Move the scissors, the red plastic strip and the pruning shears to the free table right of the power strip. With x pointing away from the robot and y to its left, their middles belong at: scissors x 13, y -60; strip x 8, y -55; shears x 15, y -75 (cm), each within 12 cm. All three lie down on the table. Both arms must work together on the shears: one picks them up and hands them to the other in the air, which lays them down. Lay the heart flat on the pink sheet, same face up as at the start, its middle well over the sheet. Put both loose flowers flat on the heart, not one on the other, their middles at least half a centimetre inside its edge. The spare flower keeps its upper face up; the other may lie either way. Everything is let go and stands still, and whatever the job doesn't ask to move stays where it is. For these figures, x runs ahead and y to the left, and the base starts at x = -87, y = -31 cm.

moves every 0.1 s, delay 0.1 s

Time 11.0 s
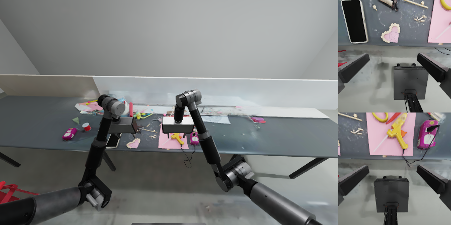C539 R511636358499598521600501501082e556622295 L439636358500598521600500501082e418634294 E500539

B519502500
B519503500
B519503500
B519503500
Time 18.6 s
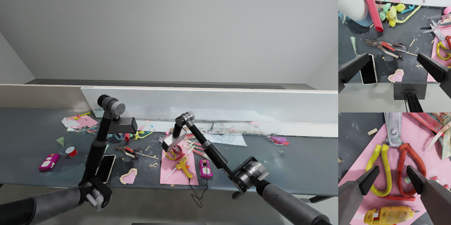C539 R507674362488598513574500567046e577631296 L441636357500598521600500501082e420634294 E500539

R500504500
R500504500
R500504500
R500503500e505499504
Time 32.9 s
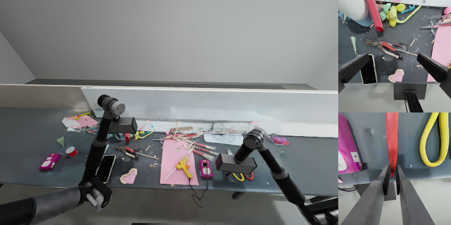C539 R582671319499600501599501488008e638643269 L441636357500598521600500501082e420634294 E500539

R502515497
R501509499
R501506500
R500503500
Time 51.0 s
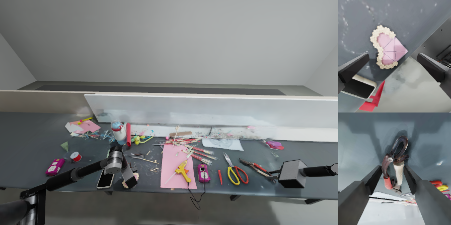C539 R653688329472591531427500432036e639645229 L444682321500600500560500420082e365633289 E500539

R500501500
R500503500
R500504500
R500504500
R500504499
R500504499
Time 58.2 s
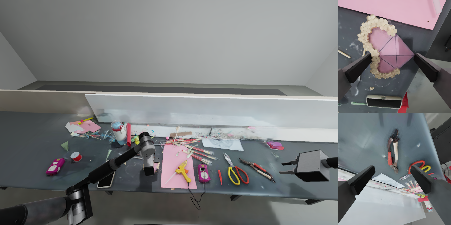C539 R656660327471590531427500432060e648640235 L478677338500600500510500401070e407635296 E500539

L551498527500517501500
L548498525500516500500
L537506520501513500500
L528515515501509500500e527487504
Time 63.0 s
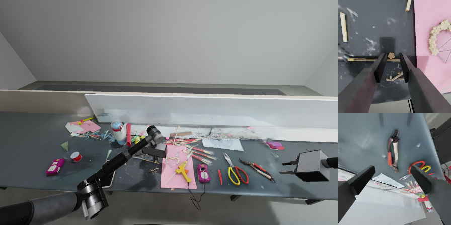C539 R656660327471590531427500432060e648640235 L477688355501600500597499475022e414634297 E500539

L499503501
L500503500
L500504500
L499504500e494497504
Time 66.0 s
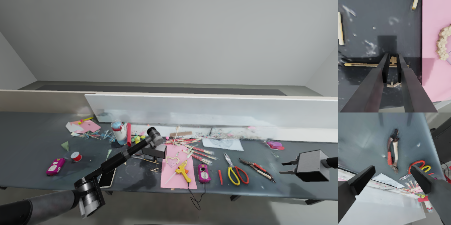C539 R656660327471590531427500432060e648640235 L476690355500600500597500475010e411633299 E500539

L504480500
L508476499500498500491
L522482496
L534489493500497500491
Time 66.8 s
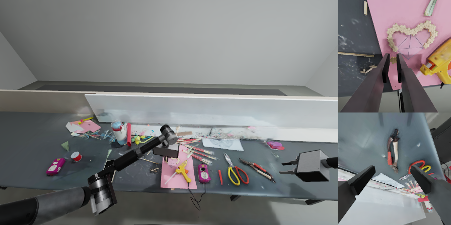C539 R656660327471590531427500432060e648640235 L497682350500600499598500481010e426628300 E500539

L517508496
L506509498
L502505499
hold
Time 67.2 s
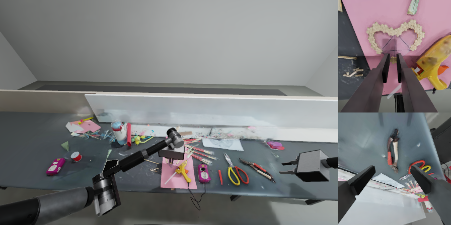C539 R656660327471590531427500432060e648640235 L503685349501600500598499482010e430627300 E500539

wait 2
L501501499
L502503499
L502503498
L501501499
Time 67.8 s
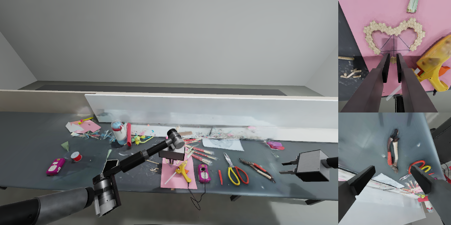C539 R656660327471590531427500432060e648640235 L503686349501600501598499482010e431627299 E500539

L501502499
L501503499
L501504499
L500503500e499497504
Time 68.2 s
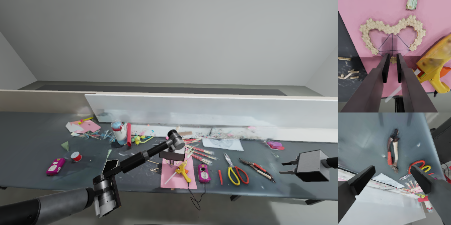C539 R656660327471590531427500432060e648640235 L504688348501600501598499482010e431627299 E500539

L500503500e498497504
L500504500
L500502500
L499502500
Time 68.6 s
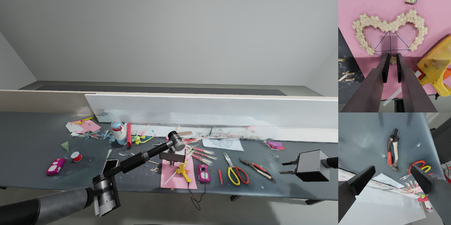C539 R656660327471590531427500432060e648640235 L504689348501600500598499482010e430627299 E500539

L500503500
L500504500
L500500500
L500500500
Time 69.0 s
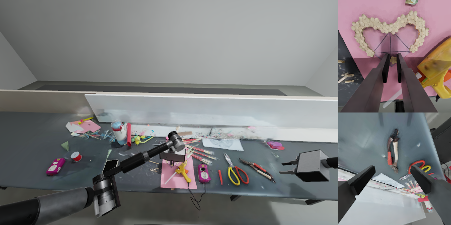C539 R656660327471590531427500432060e648640235 L504690348501600500598499482010e430627300 E500539

hold
L500499500
L500498499
L499497499
L500498500
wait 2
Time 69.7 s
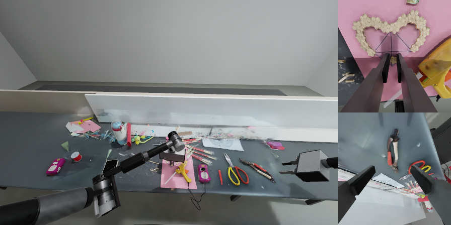C539 R656660327471590531427500432060e648640235 L504690348501600501598499482010e430627300 E500539

hold
L500499500500500500514
L500499500500500500511
L500498500
L500497500
L499487500
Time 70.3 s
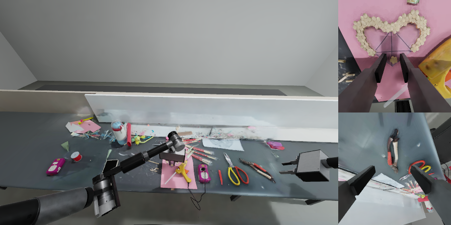C539 R656660327471590531427500432060e648640235 L504690348500600500598500482022e430627300 E500539

L499478500
L494479501500496500500
L487482502500493500500
L471489502500491499500
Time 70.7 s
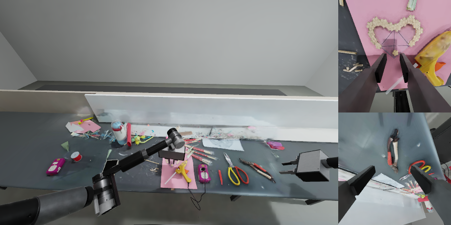C539 R656660327471590531427500432060e648640235 L501681347500600500599500487022e427628300 E500539

L457496502500489500500
L447499502500487500500
L441500502500486500500
L440500502500486500500
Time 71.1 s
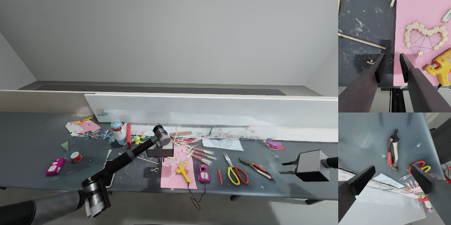C539 R656660327471590531427500432060e648640235 L480680349500600500600500506022e414634297 E500539

L438501502500485500500
L439501502500485500500
L440501502500486501500
L441500502500486500500
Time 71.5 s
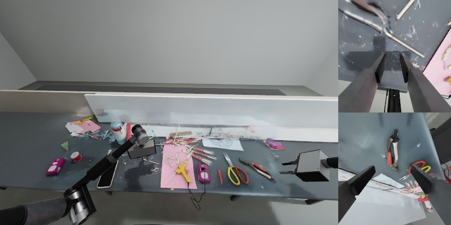C539 R656660327471590531427500432060e648640235 L457680350500600501597500525022e400639291 E500539

L441500502500486500500
L447501501500487501500
L454502501500489500500
L467509501500492500500
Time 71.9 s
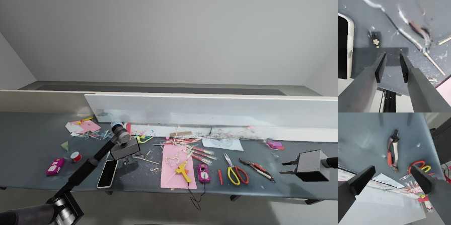C539 R656660327471590531427500432060e648640235 L433680351500600501590500544022e387642285 E500539

L476515501499495500500
L488513499
L495510499
L498505500
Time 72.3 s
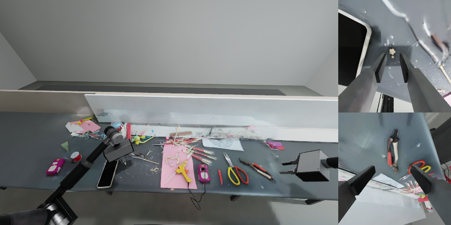C539 R656660327471590531427500432060e648640235 L425685351501600500586499550022e381643281 E500539

hold
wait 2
L500501500
L499503500
L499504501
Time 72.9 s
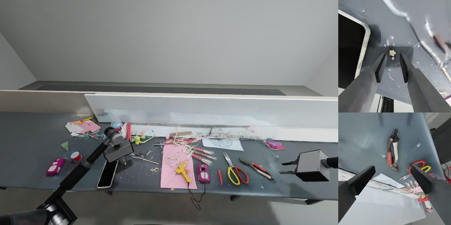C539 R656660327471590531427500432060e648640235 L425686351501600500586499550022e381643281 E500539

L499502500
L499502500
L499503500
L500504500
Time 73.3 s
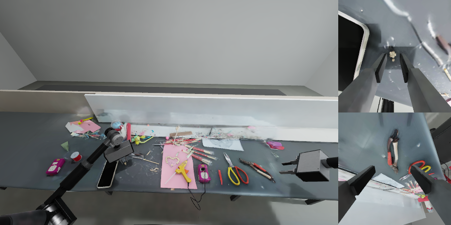C539 R656660327471590531427500432060e648640235 L424688351501600500586499550022e381643280 E500539

L500504500
L500503500
L500503500
L499503500
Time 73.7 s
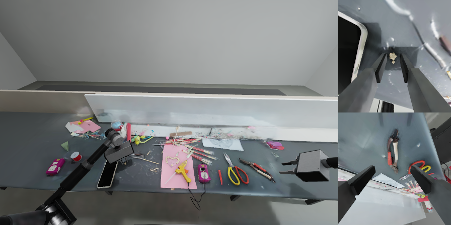C539 R656660327471590531427500432060e648640235 L424689351501600500586499550022e381643280 E500539

L500503500
L500503499
L500503499
L500504500
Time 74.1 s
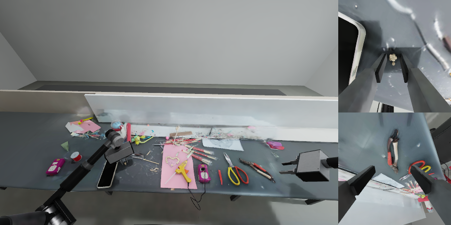C539 R656660327471590531427500432060e648640235 L424691351501600500586499550022e380644279 E500539

L500504500
L500500500
L500500500
L500500499
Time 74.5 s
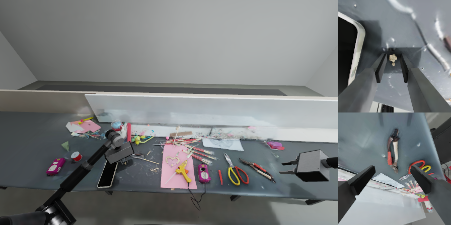C539 R656660327471590531427500432060e648640235 L424691352501600500586499550022e380644279 E500539

hold
L500499499
L500498499
L500498500
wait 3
L500499500500500500479
L500499500500500500479
L500500500500500500491
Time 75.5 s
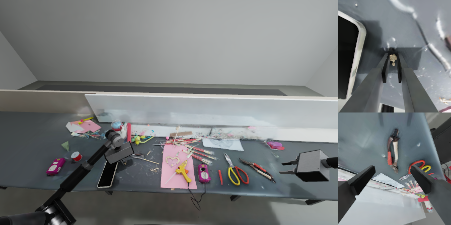C539 R656660327471590531427500432060e648640235 L424691351501600500586499550011e380644279 E500539

L500500500500500500491
L500499500500500500491
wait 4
L500494499
L500487500
L505480501500503500491
L509475501500505500491
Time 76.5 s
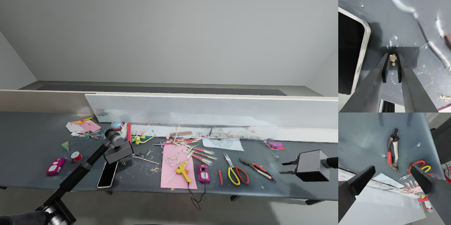C539 R656660327471590531427500432060e648640235 L424687350500600499587501549011e382643281 E500539

L522481502501508500491
L533489503501510500491
L547495502500512500491
L557498503500514500491
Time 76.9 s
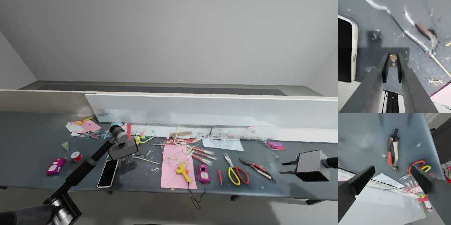C539 R656660327471590531427500432060e648640235 L435681351500600500592500538011e387641286 E500539

L561499502500514499491
L562498503500514499491e542491515
L561498502500514500491e542489516
L562498502501514500491
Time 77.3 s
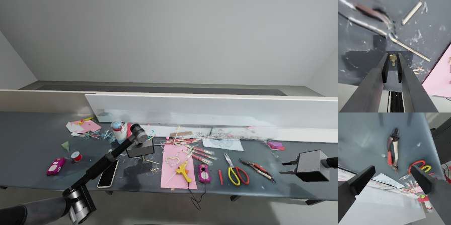C539 R656660327471590532427501432060e648640235 L461681352500600499598500518011e402638293 E500539

L562498503501515500491
L561498503500515500491
L556498503500513500491
L549499502500511501491
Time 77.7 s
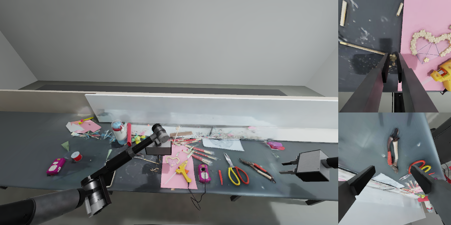C539 R656660327471590532427501432060e648640235 L489682353500600500600500494011e421630300 E500539

L540503501500509500491
L530507501500507500491
L516508500500504500491e508491505
L506508500e500496504
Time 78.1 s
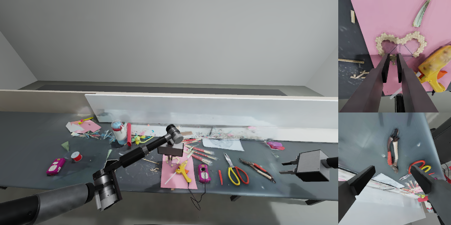C539 R656660327471590532427501432060e648640235 L502684353500600500599500483011e431624303 E500539

L501505501
hold
hold
hold
